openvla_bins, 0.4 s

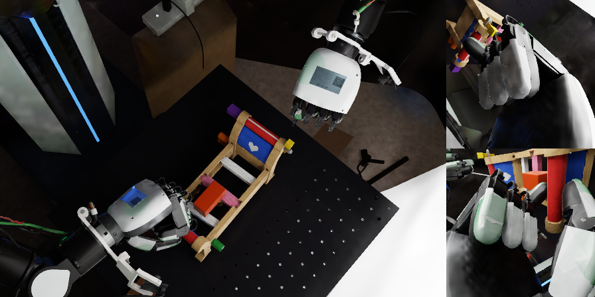R -74 139 824, 30 16 94, -59 81 5, 16, tips 38 93 69, 39 51 73, 24 75 5, 40 72 -8, 55 70 -19. L 152 -83 850, -33 16 93, -38 88 -28, 33, tips 17 -102 82, 17 -43 83, 14 -73 18, 31 -73 7, 48 -74 -3. Camera 913, 0 -41 -91

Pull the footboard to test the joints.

125 133 134 134 132 126 0 128 128 128 128 128 128 128 128 128 128 128 128 128 128 128 128 128 128 128 128 128 102 128 128 128 128 128 128 128 128 128 128 128 128 128 128 128
